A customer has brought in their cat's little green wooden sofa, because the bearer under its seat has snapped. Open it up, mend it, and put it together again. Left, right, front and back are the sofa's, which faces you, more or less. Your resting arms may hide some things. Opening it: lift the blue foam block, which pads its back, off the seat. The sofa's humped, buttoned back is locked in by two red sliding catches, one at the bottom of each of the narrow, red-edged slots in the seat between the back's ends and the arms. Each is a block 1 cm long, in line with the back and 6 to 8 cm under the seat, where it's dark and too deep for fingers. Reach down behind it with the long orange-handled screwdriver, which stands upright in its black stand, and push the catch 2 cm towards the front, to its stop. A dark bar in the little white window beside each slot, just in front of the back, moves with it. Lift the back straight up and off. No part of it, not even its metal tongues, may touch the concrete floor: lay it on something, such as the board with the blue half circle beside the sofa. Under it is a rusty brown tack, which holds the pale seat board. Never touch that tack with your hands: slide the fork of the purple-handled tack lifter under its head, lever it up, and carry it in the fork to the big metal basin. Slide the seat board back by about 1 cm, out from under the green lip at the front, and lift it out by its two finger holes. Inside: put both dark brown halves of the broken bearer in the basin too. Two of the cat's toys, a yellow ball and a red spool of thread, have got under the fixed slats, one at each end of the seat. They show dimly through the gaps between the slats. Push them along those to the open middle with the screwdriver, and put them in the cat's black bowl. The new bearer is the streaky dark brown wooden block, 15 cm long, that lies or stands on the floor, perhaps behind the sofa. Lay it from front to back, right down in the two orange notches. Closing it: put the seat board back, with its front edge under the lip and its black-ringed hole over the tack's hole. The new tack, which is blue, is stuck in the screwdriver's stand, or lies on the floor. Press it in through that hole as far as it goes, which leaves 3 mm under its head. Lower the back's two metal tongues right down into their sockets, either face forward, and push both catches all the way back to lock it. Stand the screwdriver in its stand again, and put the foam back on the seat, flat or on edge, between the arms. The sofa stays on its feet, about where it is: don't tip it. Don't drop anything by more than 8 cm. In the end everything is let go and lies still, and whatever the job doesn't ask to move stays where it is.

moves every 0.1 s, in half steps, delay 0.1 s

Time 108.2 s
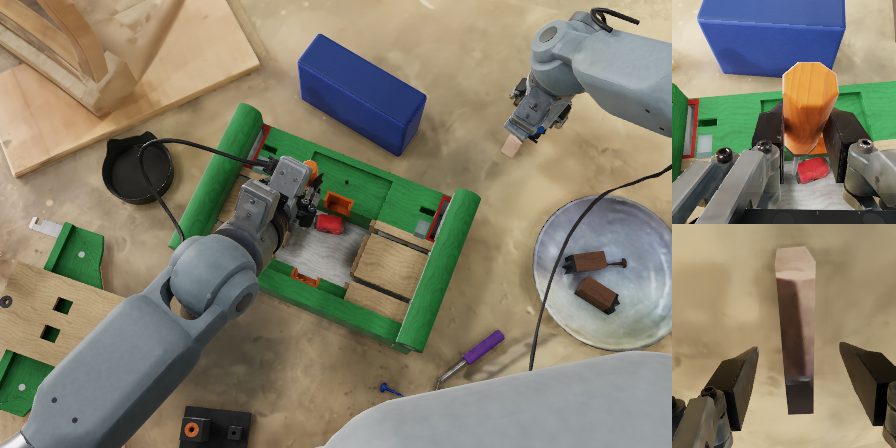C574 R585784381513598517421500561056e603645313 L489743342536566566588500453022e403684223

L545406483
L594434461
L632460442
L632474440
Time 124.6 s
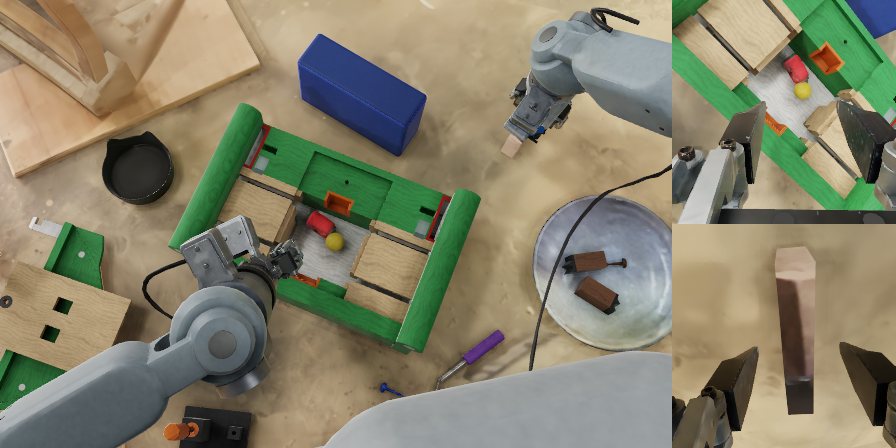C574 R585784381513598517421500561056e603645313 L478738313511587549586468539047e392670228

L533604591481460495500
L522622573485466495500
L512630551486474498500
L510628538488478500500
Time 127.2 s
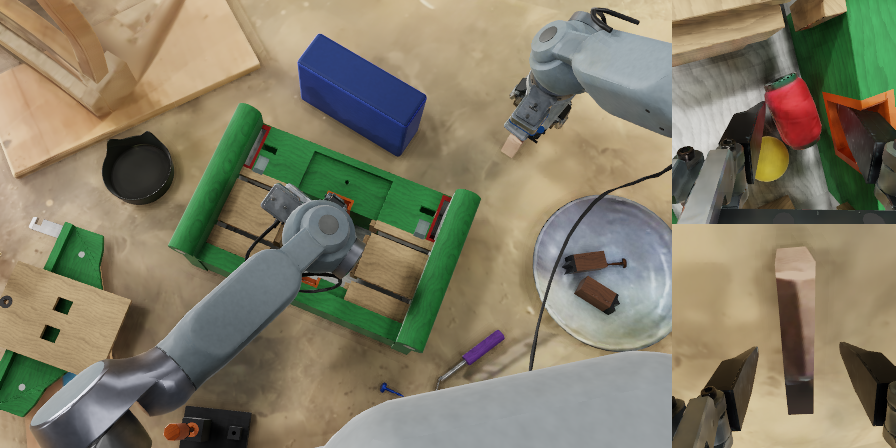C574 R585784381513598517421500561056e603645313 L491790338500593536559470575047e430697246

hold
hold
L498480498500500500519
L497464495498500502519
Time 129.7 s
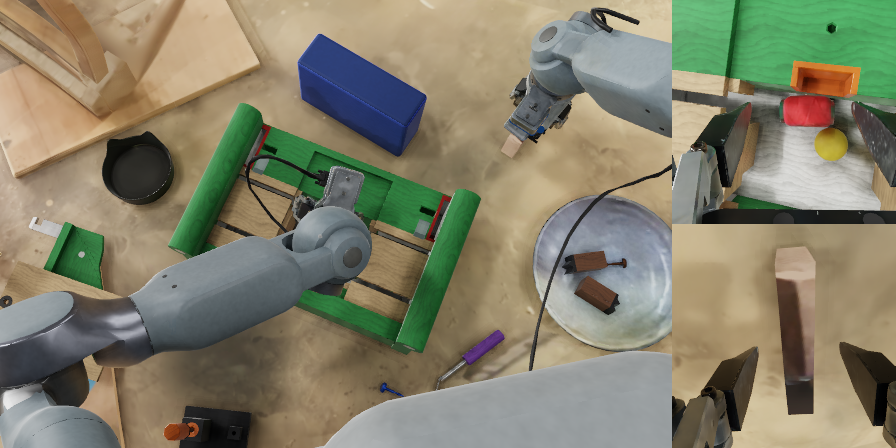C574 R585784381513598517421500561056e603645313 L492775337497590544596515475065e418680264

hold
hold
hold
L500520500500496500500
L500538498500492500500
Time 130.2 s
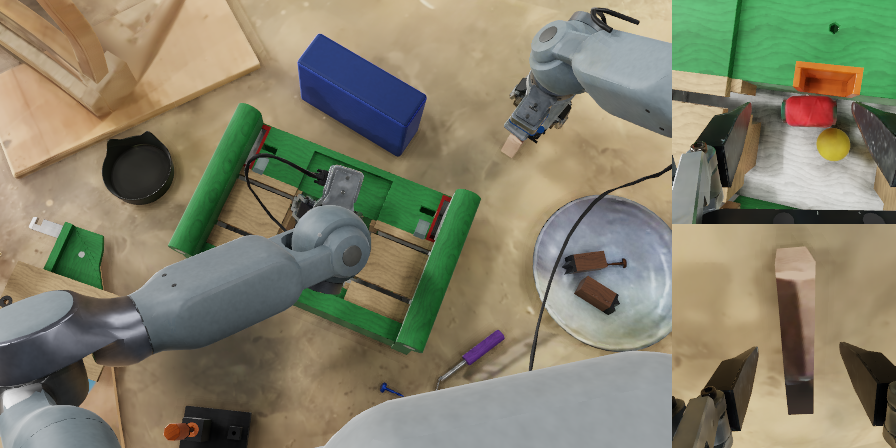C574 R585784381513598517421500561056e603645313 L492776338496590544596516476065e419680264

L501556494498492500500
L501562494498494500500e523510506
L496560497e521508508
L496556499
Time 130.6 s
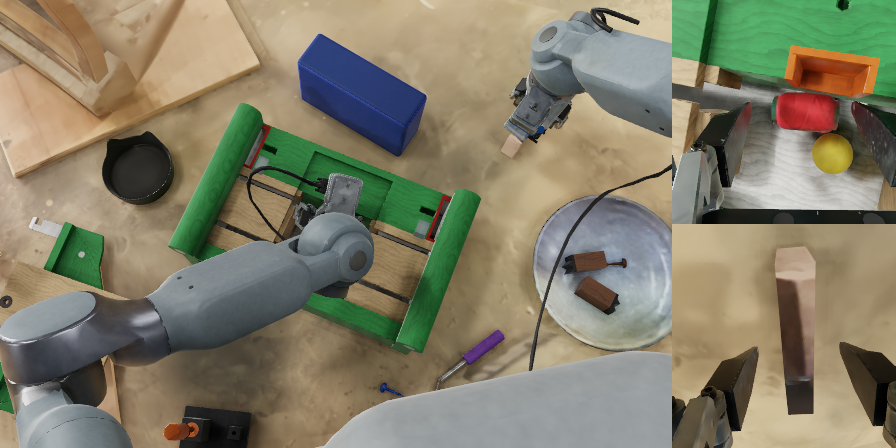C574 R585784381513598517421500561056e603645313 L492786338495590543597515480065e423683265

L496548499
L499544494
L501524496
L500508498
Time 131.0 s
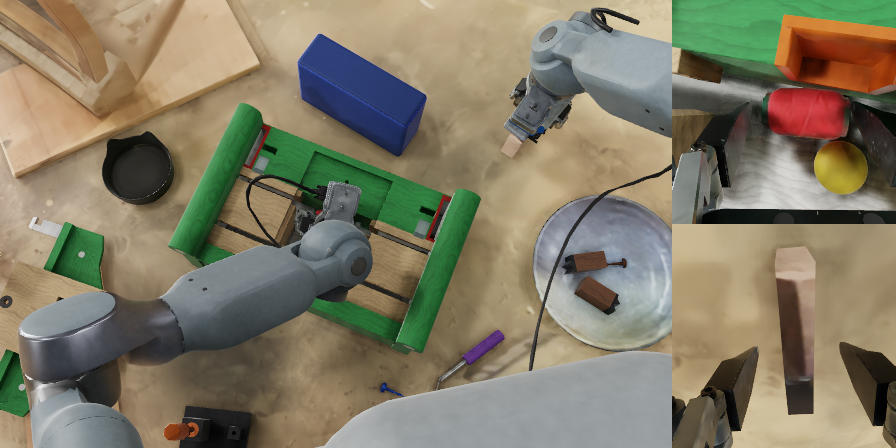C574 R585784381513598517421500561056e603645313 L492795338494590543597515480065e426684265

hold
L504500499
L504500499
hold
hold
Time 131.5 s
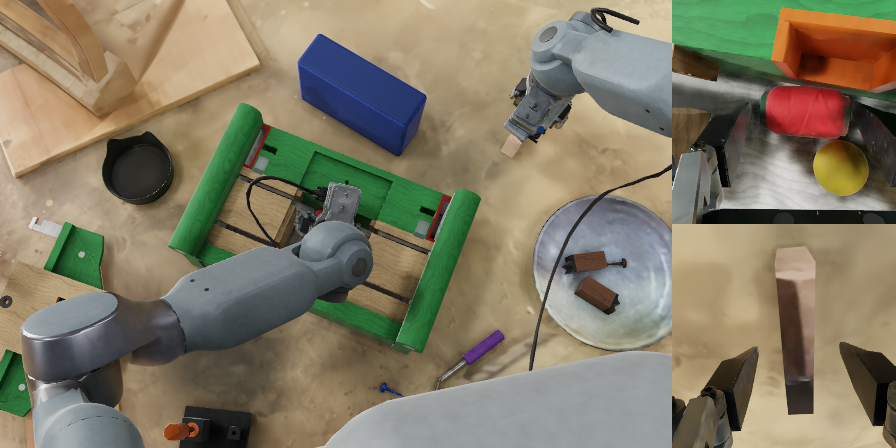C574 R585784381513598517421500561056e603645313 L492795338494590543597515480065e427685265

hold
hold
L500500500500500500470
L500500500500500500470
L500500500500500500480
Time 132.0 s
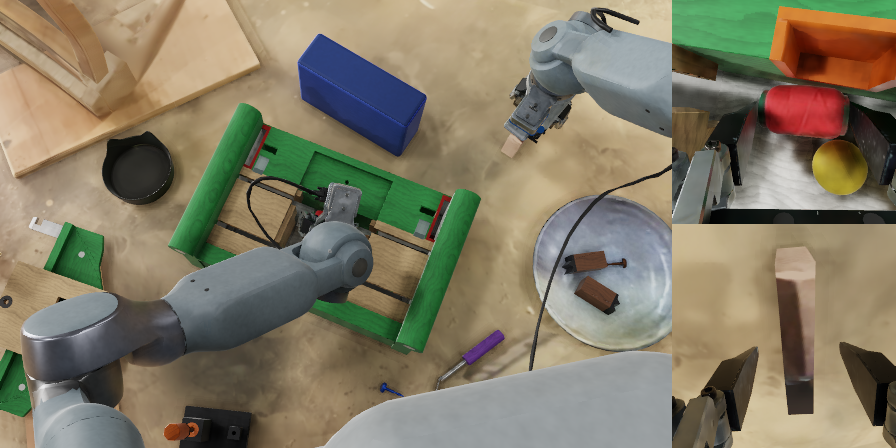C574 R585784381513598517421500561056e603645313 L492795338494590543597515480053e427685265

L500500500500500500488
L500500500500500500488
L500500500500500500488
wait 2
L500478500
L500454500
L501418504
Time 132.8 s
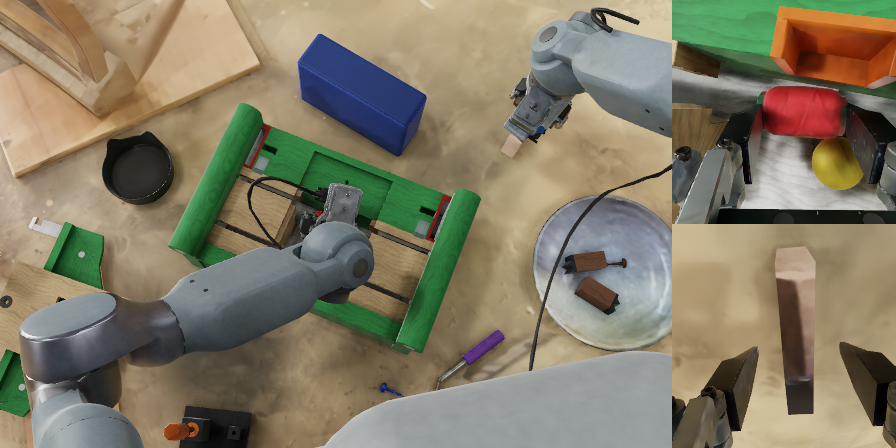C574 R585784381513598517421500561056e603645313 L492793337494590543597516481048e425684265

L501394506
L490378510
L477374514502498498490
L440386528502492498490
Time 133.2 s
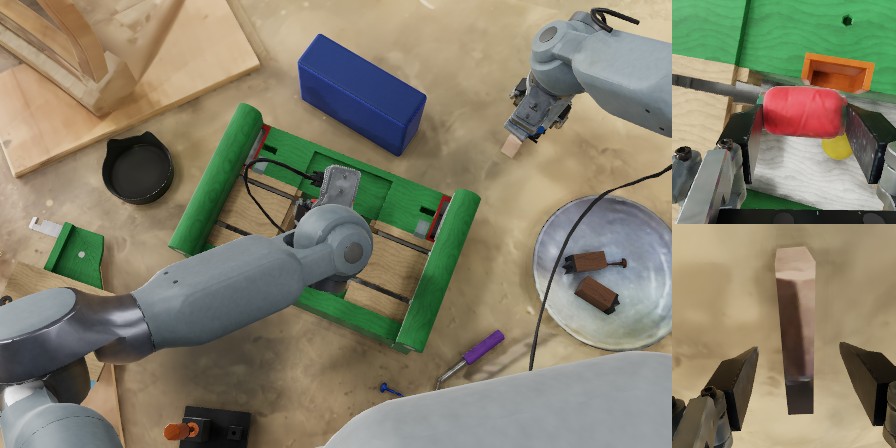C574 R585784381513598517421500561056e603645313 L489773337493590542597516481048e417678265

L419398537502490498490e433432503
L380430546504486501490e430428496
L373454553504486501490
L364482546500484502490
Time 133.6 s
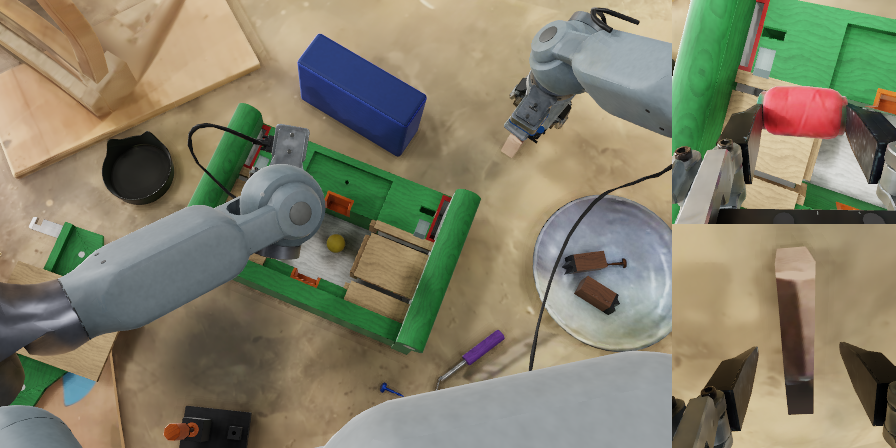C574 R585784381513598517421500561056e603645313 L471756344491590543598515489048e405667264

L361488551502484502490
L358496549500482502490
L356498548500482502490e467454490
L360512549502482500490e478462498
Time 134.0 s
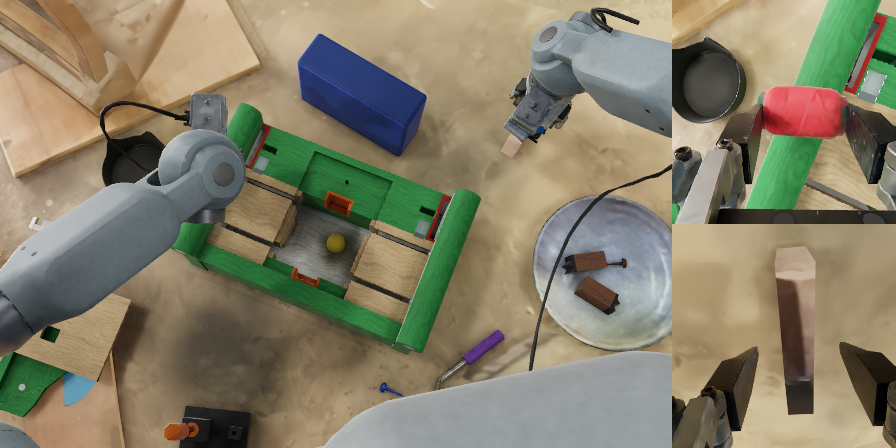C574 R585784381513598517421500561056e603645313 L444755353486590541599515500048e397659260

L356528548502482502490
L368560538499484504490
L376580535499484504490
L406598524498486502490
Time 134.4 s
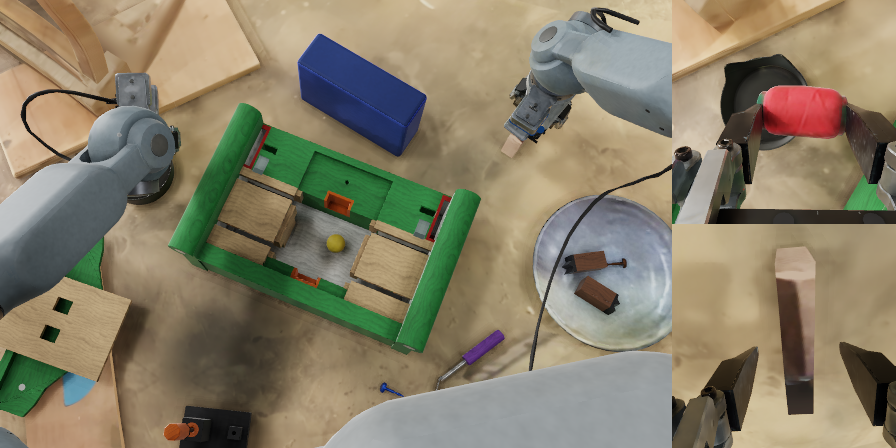C574 R585784381513598517421500561056e603645313 L419763363482590541598515511048e395656260

L420606517498490502490
L444584509498492502490
L453558500497494504490
L477526504e514502515
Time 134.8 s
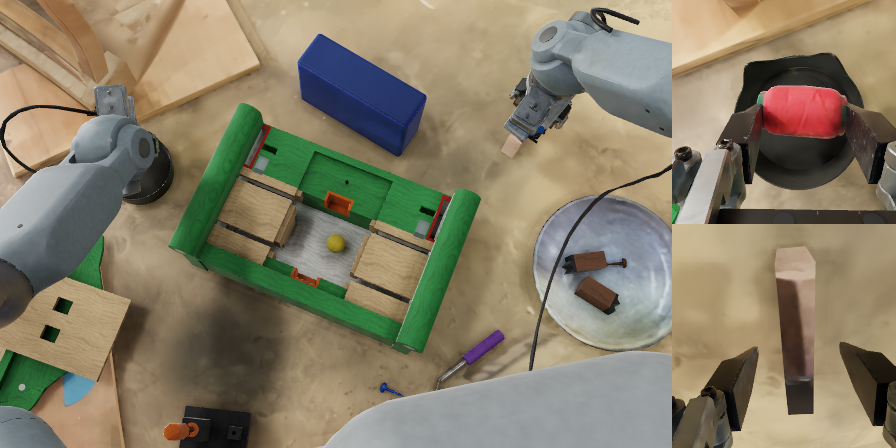C574 R585784381513598517421500561056e603645313 L407781367480590539598515516048e402662265

L490508500e503494509
L495496503
L497496504
L498498502
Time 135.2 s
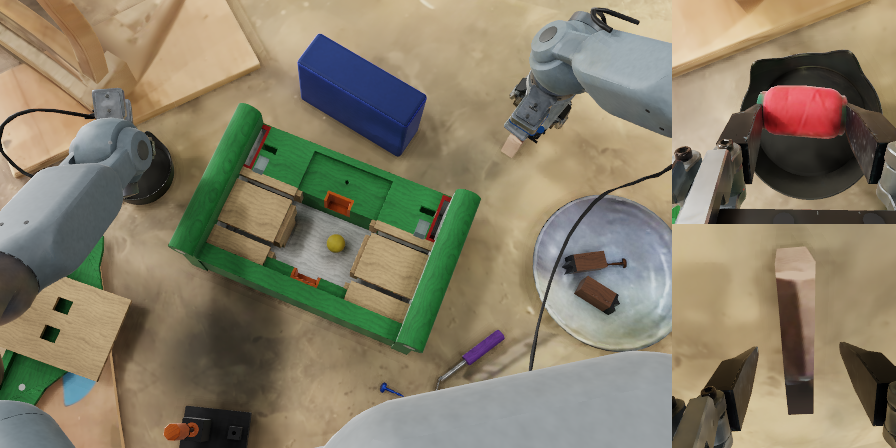C574 R585784381513598517421500561056e603645313 L405784367479590538597516517048e403663266

L498496502
L498496502
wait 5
L500522502
L498542502
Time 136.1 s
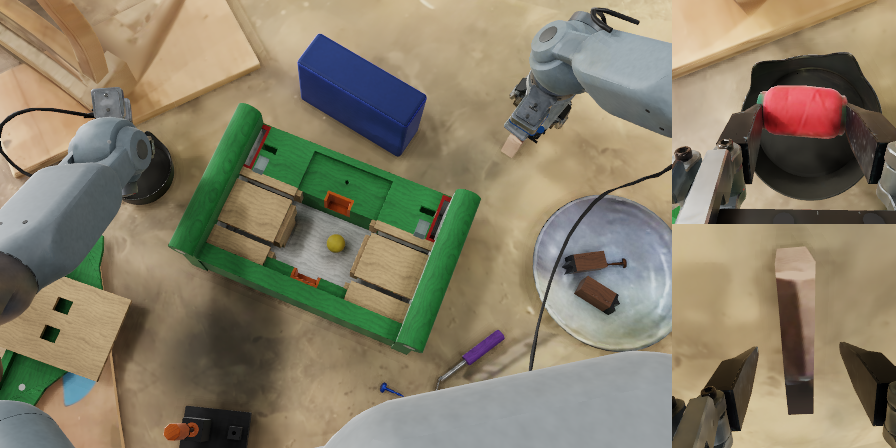C574 R585784381513598517421500561056e603645313 L405784367479590538597516517048e404663267

L496562497
L495570493
L493562493
L491550494
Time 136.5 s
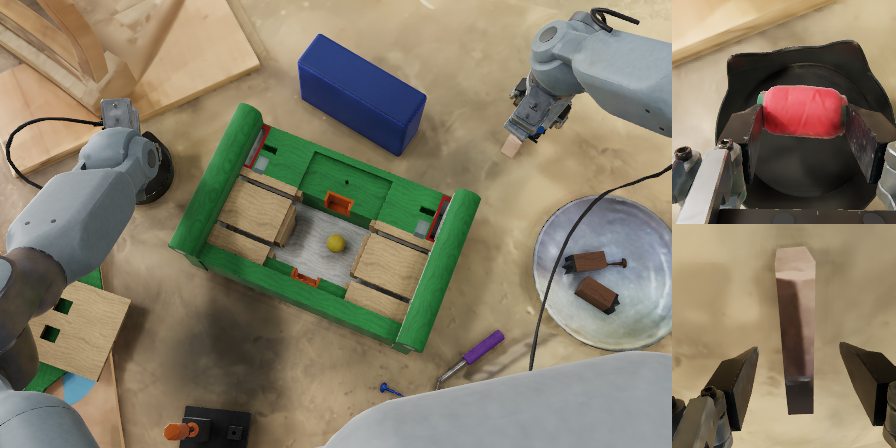C574 R585784381513598517421500561056e603645313 L405794368480590539597515516048e410668270

L490528496
L492510497
L498504498
hold
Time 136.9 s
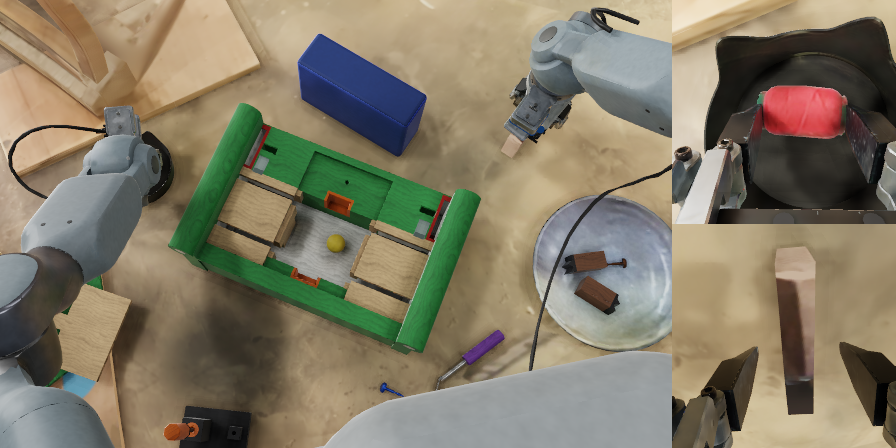C574 R585784381513598517421500561056e603645313 L404799367479590538597516517048e415671271

hold
hold
hold
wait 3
L500500500500498500518
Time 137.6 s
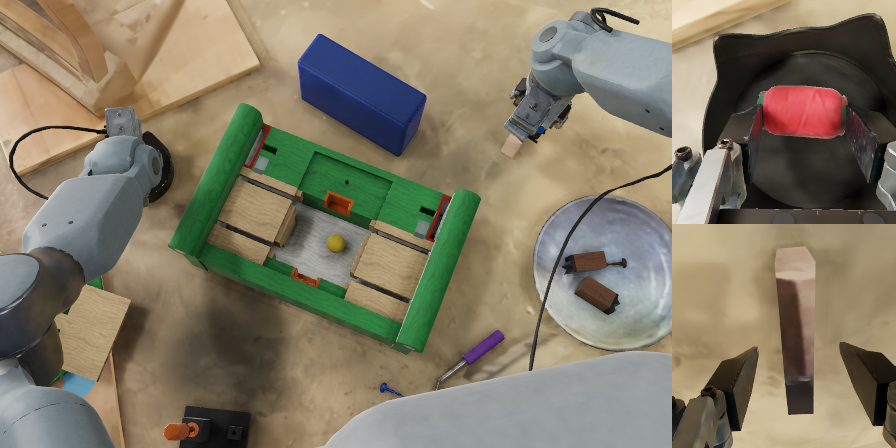C574 R585784381513598517421500561056e603645313 L404799367479590538597516517048e415671271

L500500500500498500518
L500500500500500500514
hold
hold
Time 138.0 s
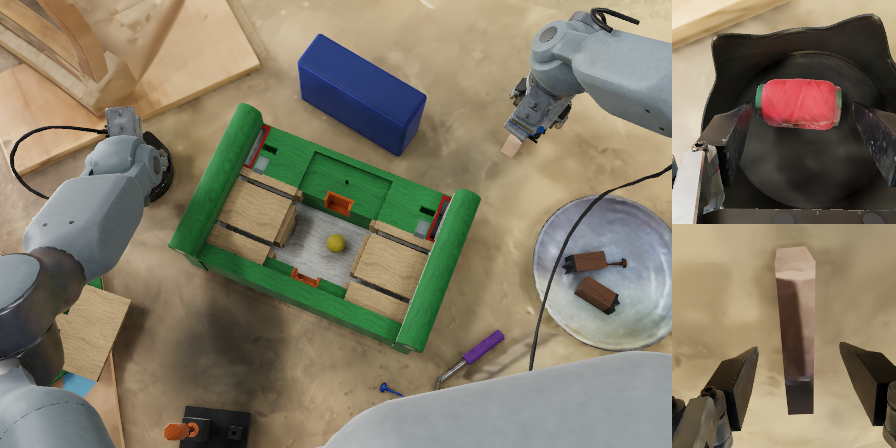C574 R585784381513598517421500561056e603645313 L404799367479590538597516517065e414671271

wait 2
L500476500
L500454500
L509418506504502499500
L523396506507504497500
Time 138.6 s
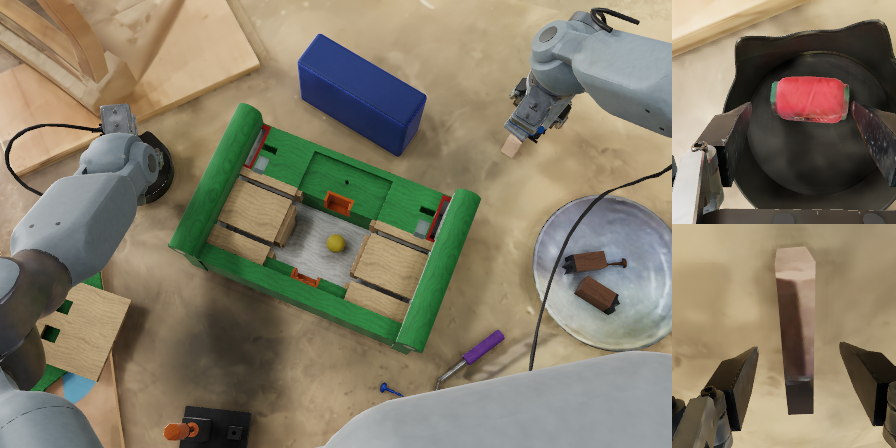C574 R585784381513598517421500561056e603645313 L403794366477590538597517518065e409668268

L559388498519514495500
L592390494531522495500
L614404475532530493500
L623412466530534493500
